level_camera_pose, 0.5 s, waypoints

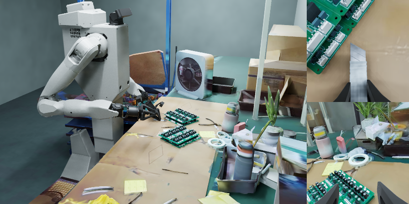R -2 669 1643, 100 8 2, 0 16 -99, 43. L 45 885 2052, 59 80 -11, -28 7 -96, 18. Camera 898, 0 34 94, 100 0 0
R500667661600508502500516401043 L511721763559580489472507404018

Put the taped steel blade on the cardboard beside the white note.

R500667661600508502501516401044 L511713756556582484466505406003
